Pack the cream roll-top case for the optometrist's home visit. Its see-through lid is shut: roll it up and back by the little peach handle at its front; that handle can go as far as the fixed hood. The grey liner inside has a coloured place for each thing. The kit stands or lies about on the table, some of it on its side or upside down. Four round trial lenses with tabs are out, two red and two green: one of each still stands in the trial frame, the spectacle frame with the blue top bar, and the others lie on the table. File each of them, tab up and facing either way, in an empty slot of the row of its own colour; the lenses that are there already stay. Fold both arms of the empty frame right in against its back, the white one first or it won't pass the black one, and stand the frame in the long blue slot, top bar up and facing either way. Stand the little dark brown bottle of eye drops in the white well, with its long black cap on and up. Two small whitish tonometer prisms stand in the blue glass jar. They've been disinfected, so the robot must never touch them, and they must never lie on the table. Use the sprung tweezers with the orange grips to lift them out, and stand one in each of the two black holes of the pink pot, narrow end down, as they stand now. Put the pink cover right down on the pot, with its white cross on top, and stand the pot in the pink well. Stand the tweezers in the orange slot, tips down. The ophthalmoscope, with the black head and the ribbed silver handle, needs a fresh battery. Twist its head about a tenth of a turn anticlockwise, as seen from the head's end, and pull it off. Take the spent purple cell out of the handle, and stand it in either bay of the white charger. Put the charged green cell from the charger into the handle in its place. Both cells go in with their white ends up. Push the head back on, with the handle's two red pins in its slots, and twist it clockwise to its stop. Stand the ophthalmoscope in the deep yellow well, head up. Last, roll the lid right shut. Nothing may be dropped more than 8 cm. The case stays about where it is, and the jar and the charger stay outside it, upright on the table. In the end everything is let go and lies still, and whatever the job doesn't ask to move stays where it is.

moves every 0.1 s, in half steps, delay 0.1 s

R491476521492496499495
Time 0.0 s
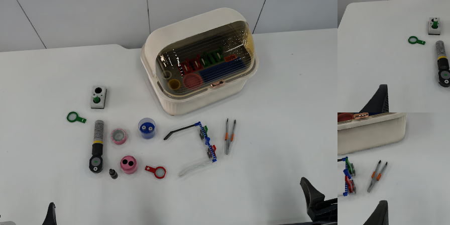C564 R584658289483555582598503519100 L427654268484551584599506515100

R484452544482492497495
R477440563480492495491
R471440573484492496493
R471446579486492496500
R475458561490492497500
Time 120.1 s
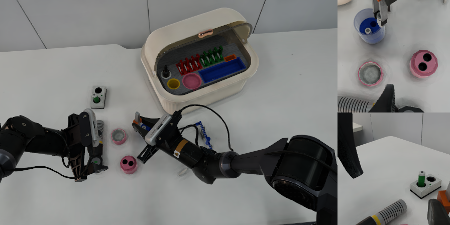C564 R475683329418521554556503583019 L455684309555582515525501403089

R460520438497478492500
R461528434495476489500
R465528445497480492500
R471528451497482492500
R476526458497484493500
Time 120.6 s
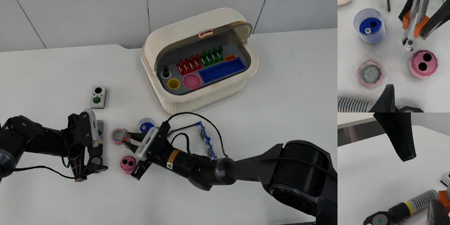C564 R469686319413526542544502590019 L455684309555582515525501403089

R477522460497486495500
R481518465499488496500
R485514476499492496500
R488514484500494498500
R491518491
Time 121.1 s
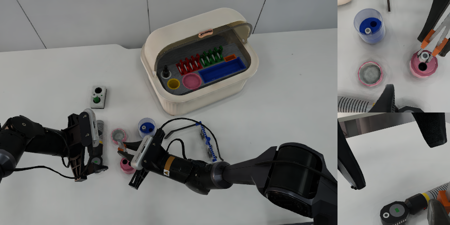C564 R466689313412530537539502592019 L455684309555582515525501403089

R491522491
R491518493
R491514495
R491508495
R493502495
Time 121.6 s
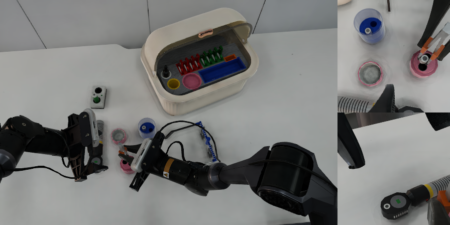C564 R466694313412532536538501592019 L455684309555582515525501403089

R493498495
R493496495
R493496495
R493498495
R493498495
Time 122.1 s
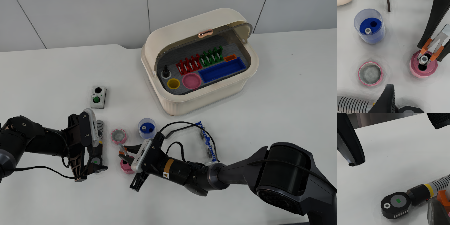C564 R466694313412531536538501592019 L455684309555582515525501403089

R492498497
R494496497
R496498497
hold
hold
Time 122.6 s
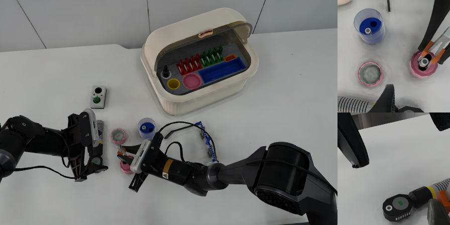C564 R465694312411530535537501593019 L455684309555582515525501403089

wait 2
R499502496
R497504493
R497506495498498498500
R498508500
R500512502
R502518502
R501522504499502496500
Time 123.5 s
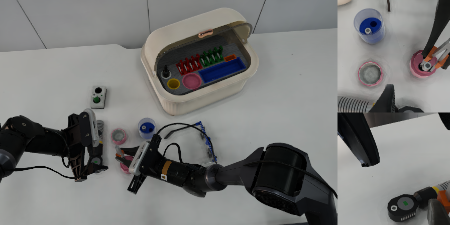C564 R464695311411530534536502593019 L455684309555582515525501403089

R501520504
R501512504
R503506505
R503502505
R501502504
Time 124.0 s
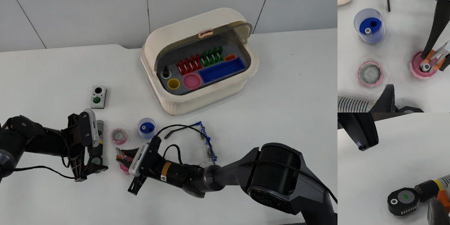C564 R464698311411532534536502593019 L455684309555582515525501403089

R501502504
R503502505
R503502505
R501500504
R501502504
R501502504
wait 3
R500500500498500498514
hold
R500500500498500498495
R502502500498500498488
R502502498498500498493
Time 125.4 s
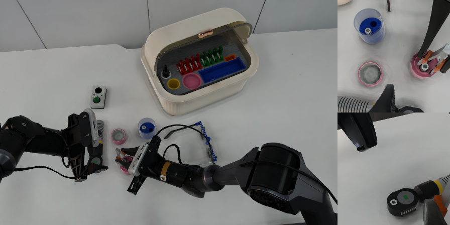C564 R464698311411531534536502593024 L455684309555582515525501403089

hold
hold
hold
hold
hold
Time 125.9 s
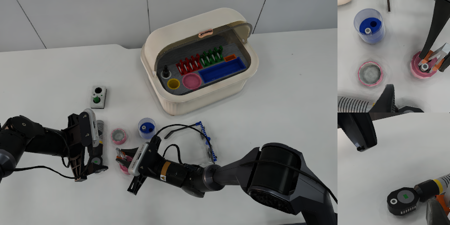C564 R464698311411532534536502593022 L455684309555582515525501403089

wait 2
R504480499501500504500
R506462499503500507500
R510450501505502509500
R511450506505502507500
R514466526503508505500
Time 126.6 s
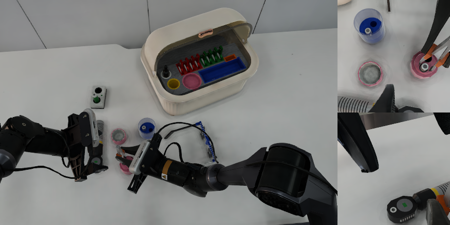C564 R465692311411529534536502593021 L455684309555582515525501403089

R518480545502514502500
R529494567502522500500
R533498581502528500500
R534496588502530500500
R536496588502530500500
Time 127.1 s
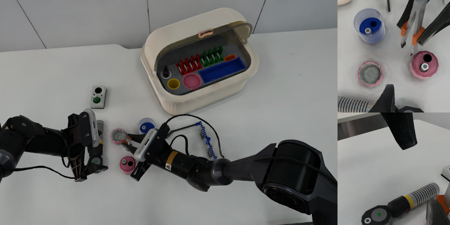C564 R469689321415528545548502588021 L455684309555582515525501403089

R537498584502528500500
R534500574502524500500
R523502554502518500500
R518508543500514498500
R517514535500512498500
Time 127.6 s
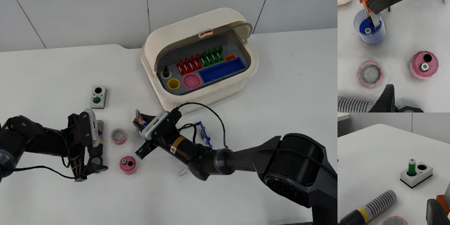C564 R476689336425528560562503578021 L455684309555582515525501403089

R516514533500510498500
R512514528502508498500
R507514519502506500500
R502516512
R499516508
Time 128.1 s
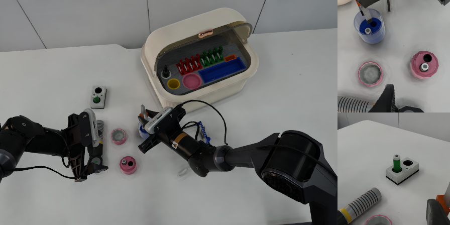C564 R479692340428530563567503574021 L455684309555582515525501403089

R499512508
R499510510
R499504510505502505500
R497500508503502505500
R497496508
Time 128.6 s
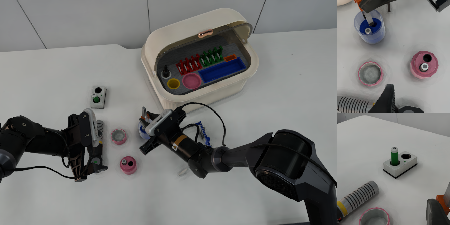C564 R480696340429531564567502574021 L455684309555582515525501403089

R497494508
R497494506
R497494506
R497496506
R497496504
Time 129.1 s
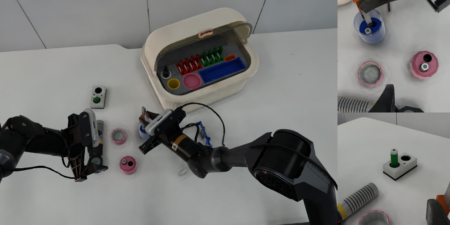C564 R479695341429529564568502574021 L455684309555582515525501403089

hold
hold
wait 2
R498510498
R494516497500498498500
R494514497
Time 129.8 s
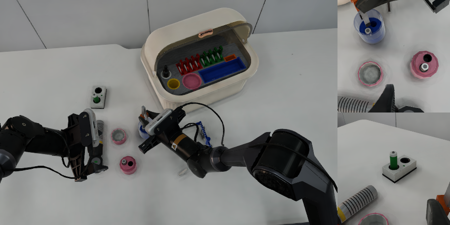C564 R479695341429528565568502573021 L455684309555582515525501403089

R492514497
R492512497498498498500
R492512497
R490512497
R490516497
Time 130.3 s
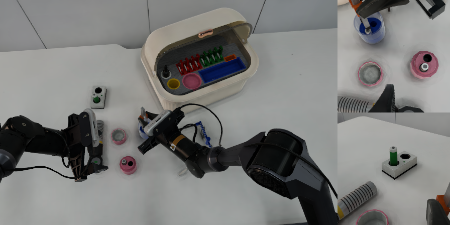C564 R478698342429529565568502573021 L455684309555582515525501403089

R491514495
R495510495
R497504495
R497502495
R497500495
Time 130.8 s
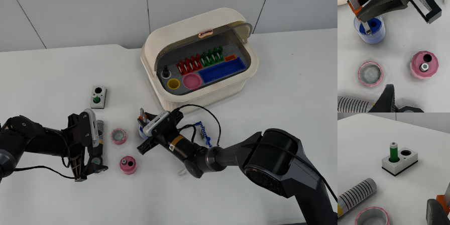C564 R478700342430530564568502573021 L455684309555582515525501403090

R497500495
R497500495
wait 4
R497504495500498498500
R495506493
R495512495
R496518497499498496500
R498514500
R500514500
R500516500
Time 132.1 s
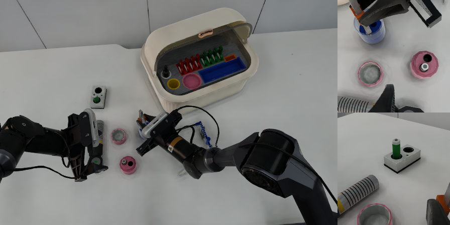C564 R477702341429531564567502574021 L455684309555582515525501403090

R500516500
R500510500
hold
hold
hold
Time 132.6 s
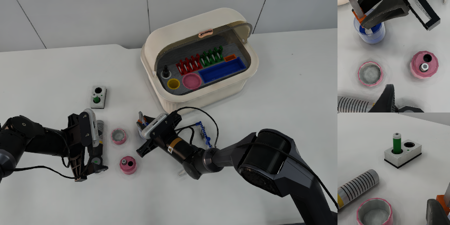C564 R477704341429532563567501574021 L455684309555582515525501403090

R502500502500500498494
R502500502500500498494
R502500502500500500495
hold
hold
R500500500500500500506
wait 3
R502492500
R502484498
R504476499502500502500
R505468497
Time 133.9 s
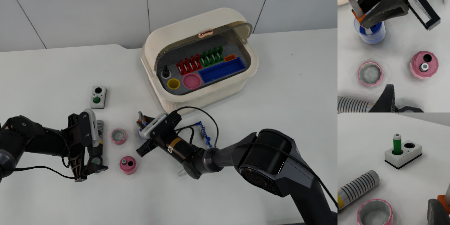C564 R477703341429531563567502574020 L455684309555582515525501403090

R509452495503500507500
R511438493505500509500
R512436490505500509500
R510438489505498507500
R497448467503490505500
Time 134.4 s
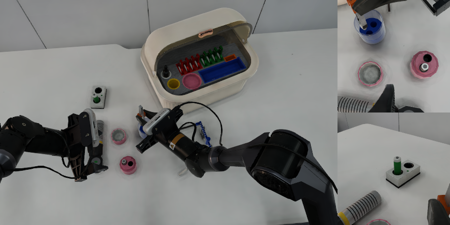C564 R477692341428525564567503574020 L455684309555582515525501403090

R484458443502482502500
R469454409502472502500
R462444385501464504500
R468468386500464500500
R476496396497466493500
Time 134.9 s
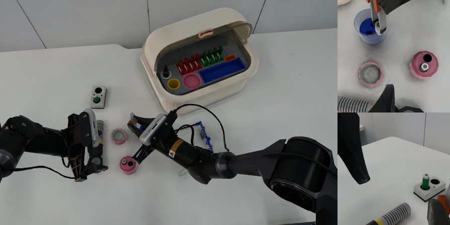C564 R472681328418520553554502584020 L455684309555582515525501403090

R487520409495472489500
R495522439495482491500
R500530456495488491500
R503534468495492491500
R504540472495494491500
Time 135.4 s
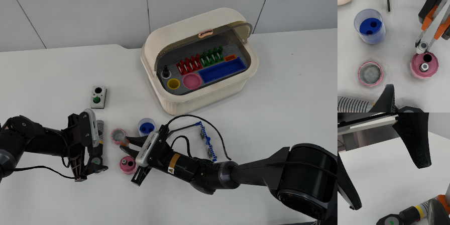C564 R469682314411524539541501591020 L455684309555582515525501403090

R504544474493494491500
R505540479495494491500
R504532484497496495500
R506528489
R505528493
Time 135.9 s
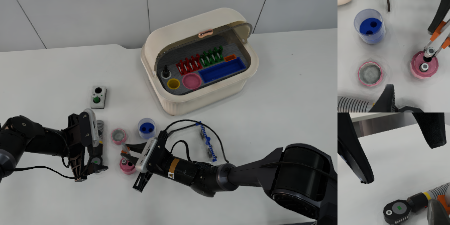C564 R469688311411528536538501593020 L455684309555582515525501403090

R505526495
R507524495
R507520497498500498500
R507514497
R507510497
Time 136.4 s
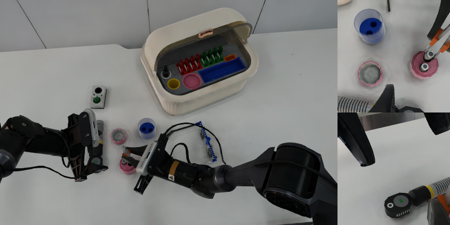C564 R469692311411529535537501593020 L455684309555582515525501403090

R507508497
R507508497
R505508497
R507508497
R504508499
R504504499
R502502500
hold
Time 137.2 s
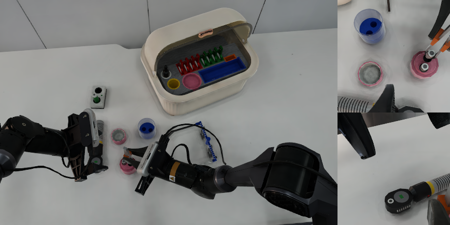C564 R469693310411530535537502593020 L455684309555582515525501403090

hold
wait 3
R500502500
R498504500
R498508500
R498508502498502498500
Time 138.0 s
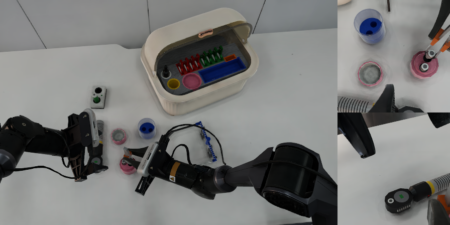C564 R470693310411530535537502593020 L455684309555582515525501403090

R497510504
R495512503
R495514503
R493512503498500498500
R493504503
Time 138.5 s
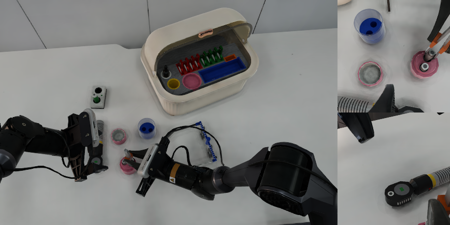C564 R470697310412532534537502593019 L455684309555582515525501403090

R495502503
R495502503
R495502503
R495502503
R495502503
R496500501
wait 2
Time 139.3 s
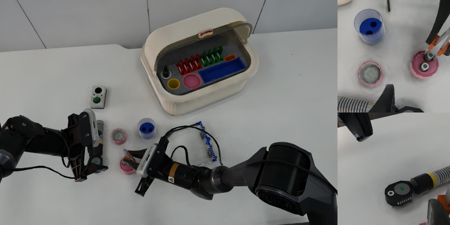C564 R469697310412532534537502593019 L455684309555582515525501403090

hold
hold
hold
R500498502500502500514
hold
R500500500502500500495
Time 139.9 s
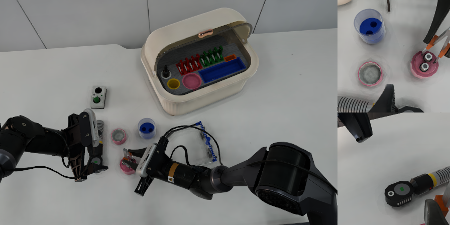C564 R469697310412532534537502593028 L455684309555582515525501403090

R500502500500500500488
R500502498500500500494
R500500498
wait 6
L515472524509498495500
L527444550518496488500
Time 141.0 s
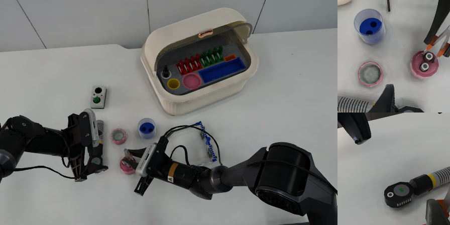C564 R469697311412532535537503593022 L455684310555582516525501403090

R504478499501500504500 L550410576525492477500
R507458495503500507500 L567390586527490467500
R510446497505500509500 L587386581520488456500
R514442504505502509500 L600390575512488447500
R536454529501506504500 L598404562504490446500
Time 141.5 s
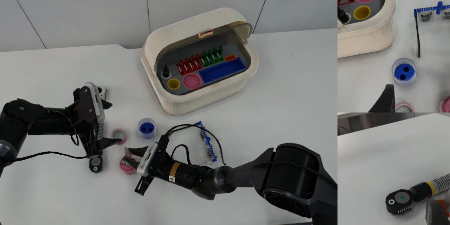C564 R469692310411529535537503593022 L466667324567567531533511406090

R557464553498512500500 L591414553501492448500
R584458579494520499500 L571428540500494460500
R600448591494522499500 L554438532501496468500
R606432592496522501495 L531458521501496480500
R606420590500522502495 L517476510501498490500
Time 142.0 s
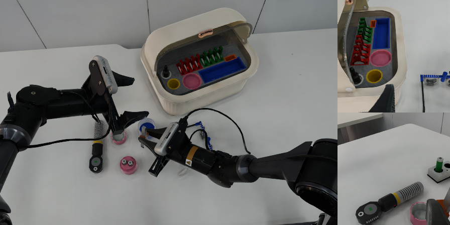C564 R483681323415527545548505588022 L481653334582545536540502408090

R603420587502524502495 L507488505
R602422589504526503500 L505492505
R606438596504528501500 L505492505
R609446602504530499500 L505492505
R608460610503532496500 L503494505
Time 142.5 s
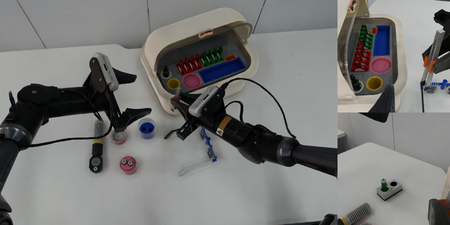C564 R504665343425523561564505577018 L483651334582543537540501409090

R609470616501534496500 L502496502
R608488620499534494495
R606500622497532492505
R601522626493530491500
R599536625491528491500
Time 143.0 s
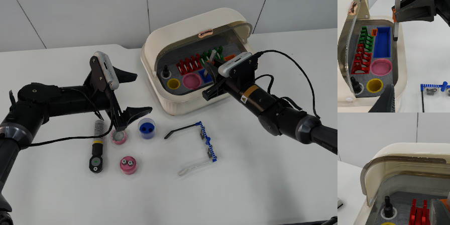C564 R526660367442524578581503559016 L483650335583543537540501409090

R594544622489526490500
R588548620491524491500
R569546599493518491500
R555542579495514493500
R534546547497508495500
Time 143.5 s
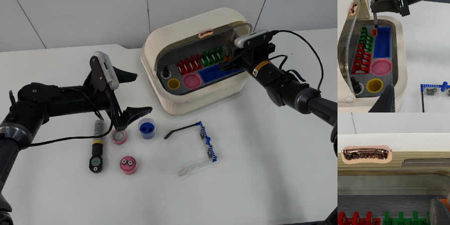C564 R543670391457532585590501545016 L483650335583543537540501409090

R520548527
R512532514
R509510509
R509494507
R509492507
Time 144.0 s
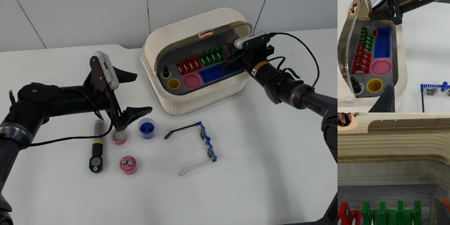C564 R545678394459535584590501543016 L483650335583543537540501409090

R509492507
R509492507
R507494505
R505494505
R502496502
